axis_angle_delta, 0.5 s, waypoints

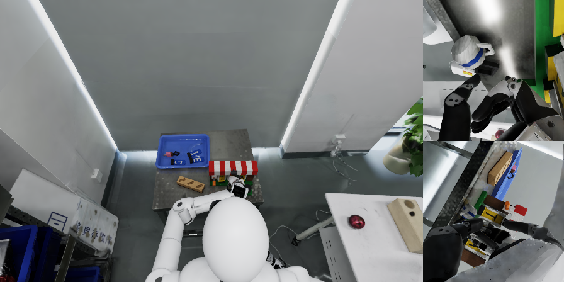R 253 -56 114, 79 52 -32, 6 45 89, 26, tips -4 112 211, -5 156 204, -15 117 145, -33 120 143, -51 125 142. L 445 -90 28, -28 -34 -90, 94 -29 -18, 38, tips 86 96 177, 88 163 183, 74 120 126, 90 121 117, 107 125 111. Camera -59 52 1117, 62 -1 -78, -1 -100 0

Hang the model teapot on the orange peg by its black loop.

right position: 0.0 0.0 0.0; rotation: -0.18 0.83 0.53 0.1; gripper: 3.2; thumb: 0.0 0.0 0.0; index: 0.0 0.0 0.0
left position: -1.3 0.1 0.0; rotation: -0.39 0.12 -0.91 16.0; gripper: 4.6; thumb: 0.0 0.0 0.0; index: 0.0 0.0 0.0; little: 0.0 0.0 0.0
